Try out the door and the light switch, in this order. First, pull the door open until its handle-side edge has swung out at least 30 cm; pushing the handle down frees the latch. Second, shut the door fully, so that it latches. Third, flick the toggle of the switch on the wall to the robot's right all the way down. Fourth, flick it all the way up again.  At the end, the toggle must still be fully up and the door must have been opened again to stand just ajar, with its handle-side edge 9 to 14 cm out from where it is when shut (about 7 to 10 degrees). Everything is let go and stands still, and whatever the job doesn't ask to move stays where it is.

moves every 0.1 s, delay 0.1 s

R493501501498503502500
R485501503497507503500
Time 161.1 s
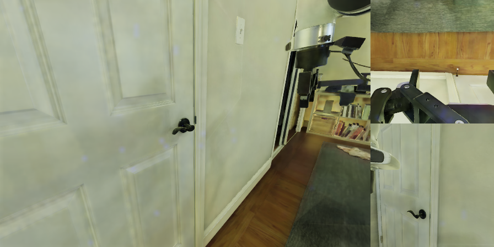C518 R595527372511599497428506431087e656414287

R471502505494513507500
R458502510491518509500
R446503514489523511500
R439504517487526512500
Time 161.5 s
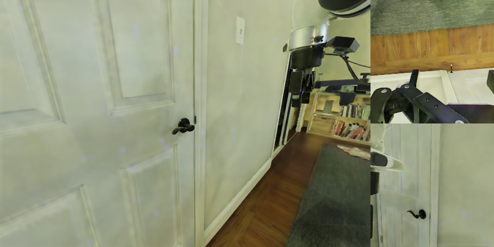C518 R586528372501599490419495441087e652415291

R436504518486528512500
R434504518485528512500
R434503517485528512500
R434503517484528512500
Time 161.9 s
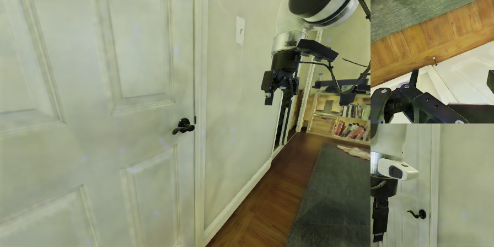C518 R569530376483596479408477467087e644418299

R434502517484529513500
R433502517484529513500
R432502517485529513500
R432502519486529513500
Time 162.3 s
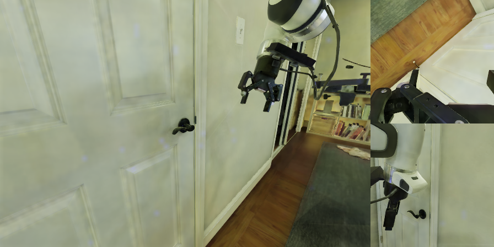C518 R553531378466590473407463494087e638422306

R432502519486529513500
R433502520486529513500
R433502520486529514500
R433502520486529514500
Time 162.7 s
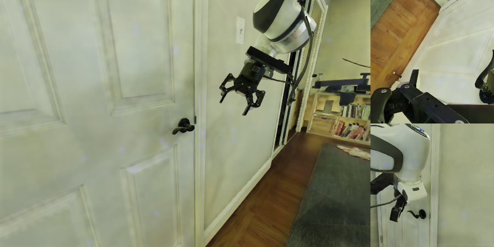C518 R534532382447580474416452525087e632426312

R439502519487526513500
R445501518488524512500
R457500516490519509500
R467499514492516507500
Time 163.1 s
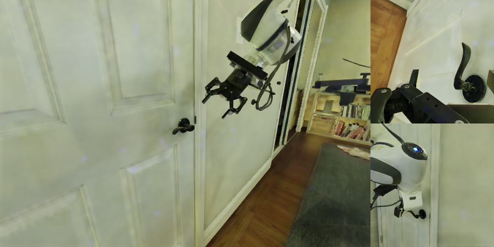C518 R517533385430569481433447552087e626431316

R479497512494511505500
R487496510496507503500
R492495508498504502500
R493495507499503502500
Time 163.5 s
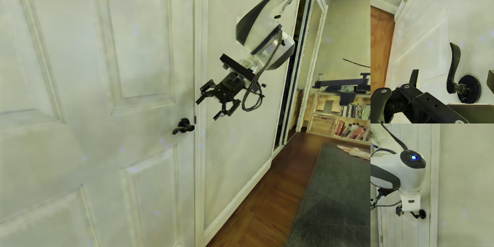C518 R513534387427566483438447558087e624433317

R493496507499503502500
R492497506499503502500
R494498505499502501500
R495498504
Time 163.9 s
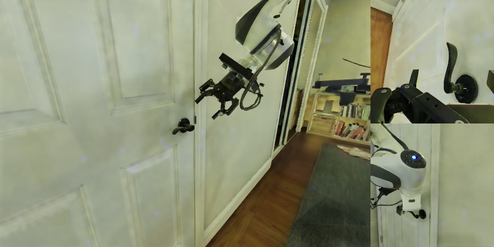C518 R512533387426566484439447559087e624434317

R496498504
R496498504
R497499503
R498499502
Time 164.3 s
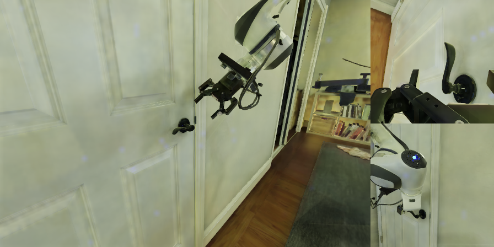C518 R511533388426565484440447560087e624434318

hold
hold
hold
hold
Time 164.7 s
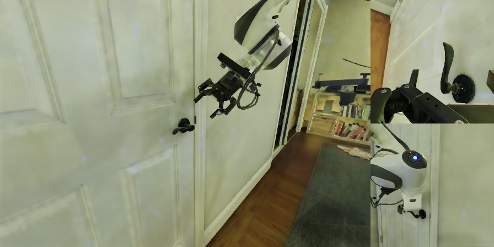C518 R511533389426565484440447560087e623434318

hold
R493506499500500500468
R486512499500500500468
R474522498500500500470
R465530498500501500481
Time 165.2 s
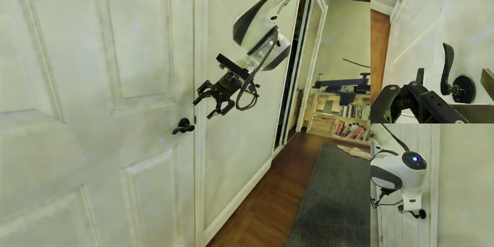C518 R508535388426565484440447560065e621436319

R459534498500501500490
R457536498
R460532498
R463528499
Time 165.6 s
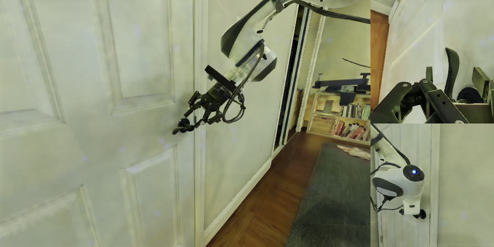C518 R499543386426565484440448561055e616443322

R471521500
R477515501
R484508501
R490503501
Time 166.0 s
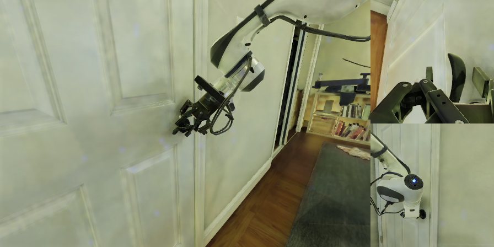C518 R492550386426565484441448561055e611449324

R494501501
R496500500
R497500500
R498500499
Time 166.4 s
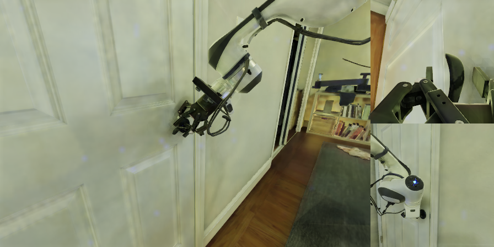C518 R490551386426565484441447561055e610451324

R498500499501500500460
R499501499500500500460
R500501500500499500460
R501501501500499500460
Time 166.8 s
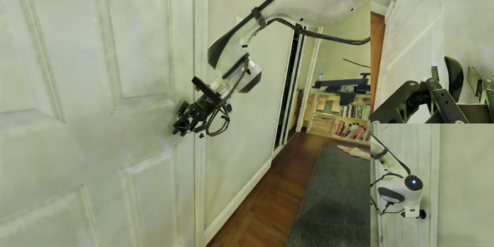C518 R489551386425565484441447561032e610451324

R501501501500499500467
R502501499500499499477
R503502499500499499478
R503502499500499499478
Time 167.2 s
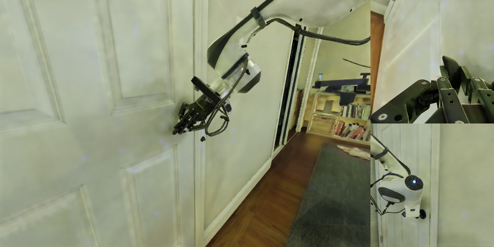C518 R489550386425565485441447561021e609451324

R503501499500499500478
R503501499
R503501499
R503501499
R503501499
R502501499
R502501499
R502501499
R502501499
R502501499
R502501499
R502501499
R502501499
R501503500502499497490
R500504501504499495490
R500508501509499490490
R501513501513500485490
